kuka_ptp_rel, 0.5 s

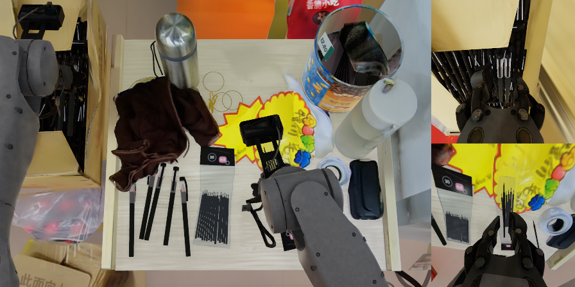R joints -78 -92 62 -86 -92 16 75, 370 -55 21, 26 5 -96, 22 -97 1, 18. L joints 43 -71 -65 -47 57 2 -64, 549 325 64, 26 0 -96, -1 -100 0, 41. Camera 226 52 977, 22 0 -98, 0 -100 0

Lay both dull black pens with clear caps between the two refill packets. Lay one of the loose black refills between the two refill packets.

R: PTP_REL {A1 0.14, A2 -0.02, A3 0.18, A4 0.24, A5 0.21, A6 -0.16, A7 0.02}
R: GRIP(0.0)
L: PTP_REL {A1 -0.03, A2 0.01, A3 0.09, A4 0.02, A5 0.14, A6 -0.12, A7 0.00}
L: GRIP(0.0)
